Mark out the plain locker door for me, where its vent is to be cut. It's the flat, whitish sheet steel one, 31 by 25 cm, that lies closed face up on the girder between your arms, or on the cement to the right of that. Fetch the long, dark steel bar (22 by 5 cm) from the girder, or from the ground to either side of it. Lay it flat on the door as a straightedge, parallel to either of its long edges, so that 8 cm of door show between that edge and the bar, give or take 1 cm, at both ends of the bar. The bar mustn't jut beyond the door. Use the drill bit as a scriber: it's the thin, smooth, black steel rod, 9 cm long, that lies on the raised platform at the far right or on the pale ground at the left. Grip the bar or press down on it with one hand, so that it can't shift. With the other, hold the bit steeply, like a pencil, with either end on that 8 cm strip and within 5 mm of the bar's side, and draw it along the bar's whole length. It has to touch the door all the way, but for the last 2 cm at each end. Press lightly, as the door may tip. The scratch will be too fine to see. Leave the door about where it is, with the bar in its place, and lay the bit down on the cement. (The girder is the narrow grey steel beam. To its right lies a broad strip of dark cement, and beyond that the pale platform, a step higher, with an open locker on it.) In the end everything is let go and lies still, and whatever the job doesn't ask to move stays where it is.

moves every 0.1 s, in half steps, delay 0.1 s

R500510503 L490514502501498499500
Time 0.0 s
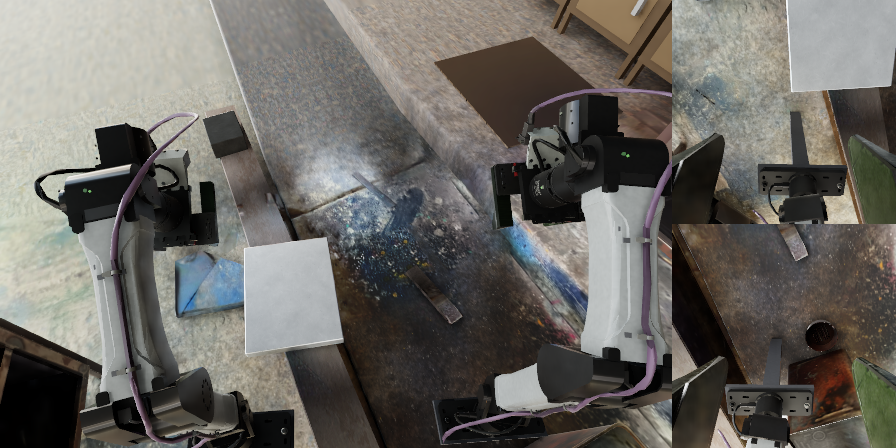C556 R579642345494588547600503508087 L433641335498589545600499505087

R499520504500498500500 L482528502503496500500
R499546510503494500500 L459564505507490498500
R499560513507492501500 L438584507514486500500
R498574520513488501500 L421598514521484501492
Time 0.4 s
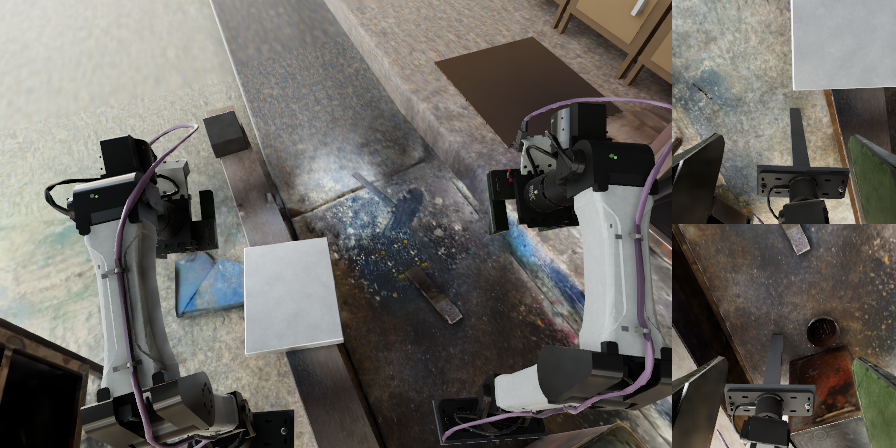C556 R579651345493591541600503509087 L428653333497591541599498512087

R495578531520484502500 L417600526528486502492
R494584541523482502500 L415600535531488505491
R497586547524480504500 L412598535534488508500
R499586551527482503500 L409596529536488509494
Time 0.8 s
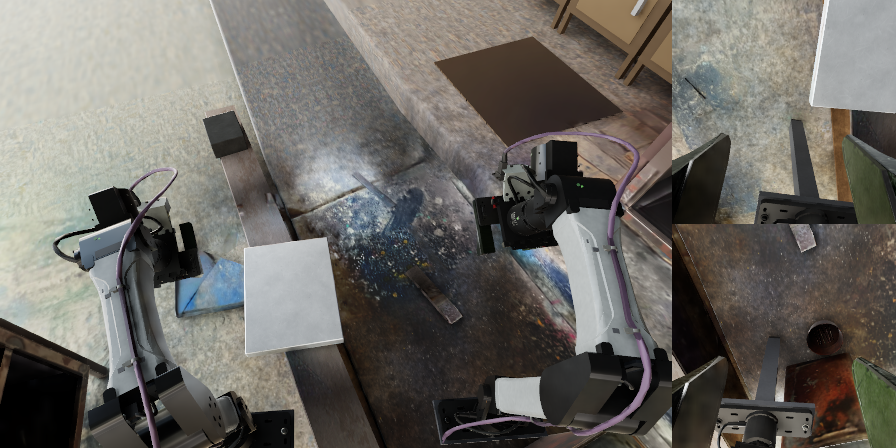C556 R579670346490591540599504515087 L415675332493590543597496524076

R499584554527482503500 L407594522536488512500
R496582554527480503500 L404590517536488512494
R496580557528480502500 L403592516534488513500
R499586557527480503500 L403600510532490513494
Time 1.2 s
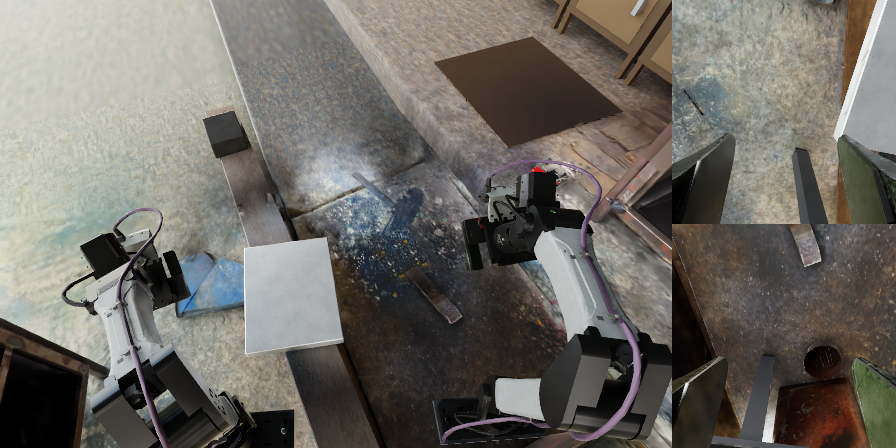C556 R579688350485589544597505522087 L403695330485585550593495536069

R499594557524480504500 L407606503529490513500
R499598557521480504500 L408604493529490516494
R497598555521480504500 L406600489529490519500
R497596558523480505500 L406598483529490522494
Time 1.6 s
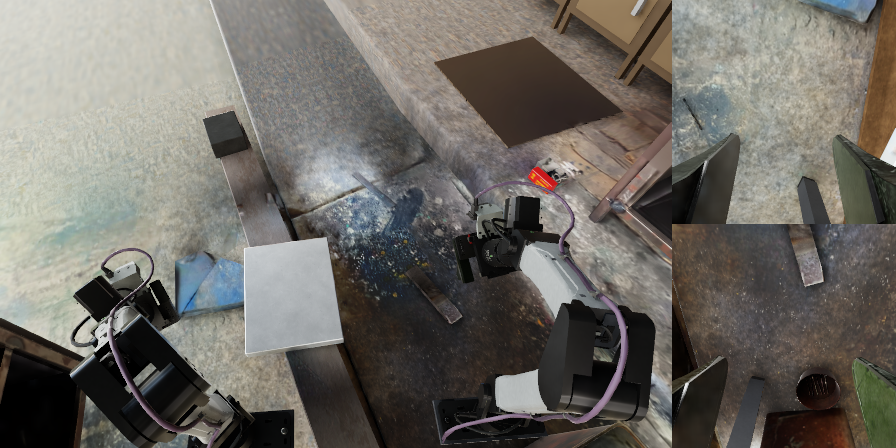C556 R578707353481587545595506530087 L391717324479582553588493546063

R499596557524480504500 L406598480529490522500
R497596558524480504500 L410596476529490525493
R496594557524480504500 L411594471528490526495
R497594558526480505495 L416592464525490529494
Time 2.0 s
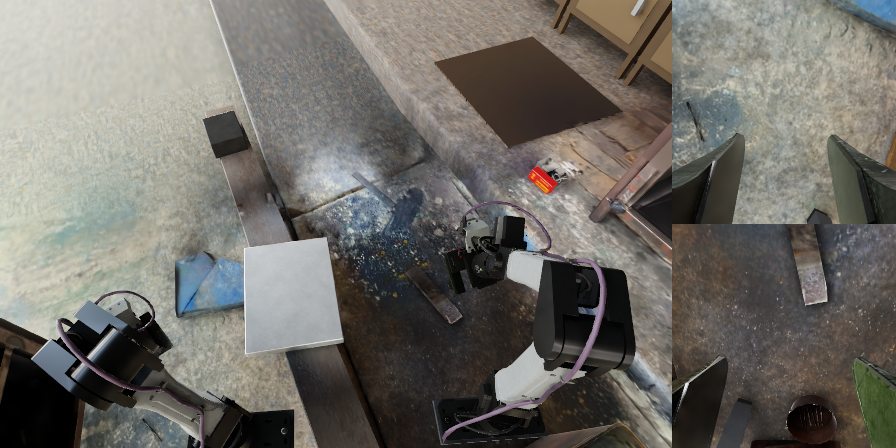C556 R578726357476586546593506537087 L381739315471579555583492556055

R499594557526480505495 L417590460524492530500
R499596554524480504500 L421588453522492532494
R499596554523480505500 L419588451522492532500
R496594554523480505500 L415584450521492536494
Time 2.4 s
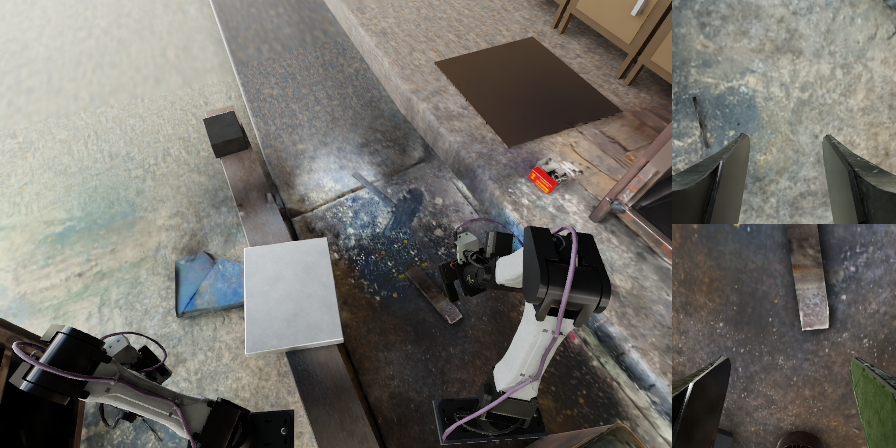C556 R578746361471584546590507544083 L375761304462575555576492565049

R499592559524480504500 L419586446519492538500
R501588569527480503500 L436588440517492535494
R499586568527480503500 L449592435514492532500
R499580559524482504500 L458592433512492531494
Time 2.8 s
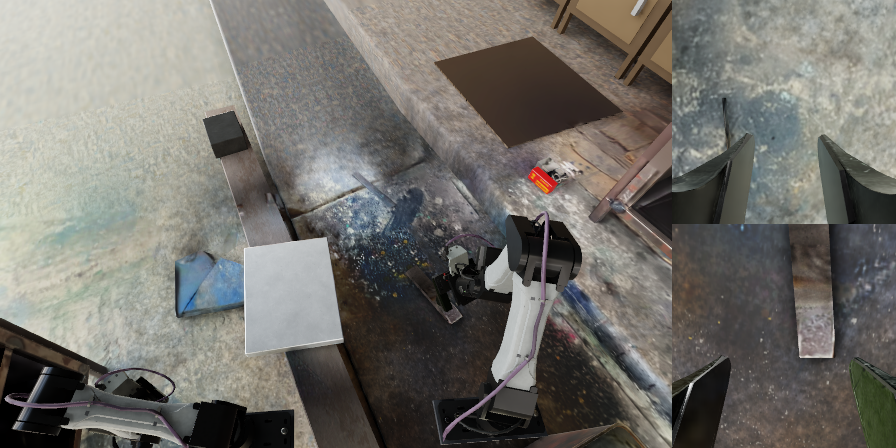C556 R578764365466581547586506550083 L367781292448567554569495572042

R499572551520482505500 L464592433511492529500
R498558542517484505500 L473578444509496525495
R497546535516486504500 L480564454508498521500
R496530524513488504500 L487538474506504517500
